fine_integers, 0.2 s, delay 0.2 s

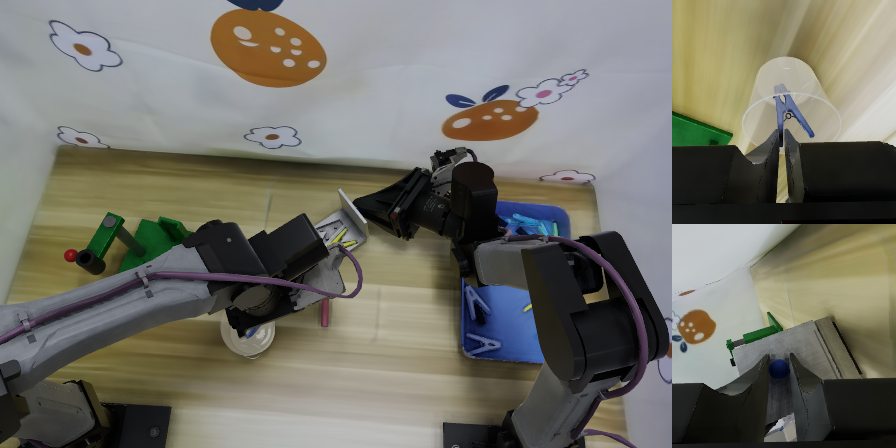R 363 -70 71, 49 79 -35, -20 -29 -94, 17. L 165 91 93, 5 -8 -100, -92 -38 -1, 4. Camera 8 -34 862, 37 1 -93, 5 -100 1
36348,-7012,7135,-18707,5483,-3588,1675,16545,9059,9306,25744,-17193,1302,436

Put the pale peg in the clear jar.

36461,-7430,6757,-18847,5731,-3703,0,15760,9973,6730,25961,-17326,374,55
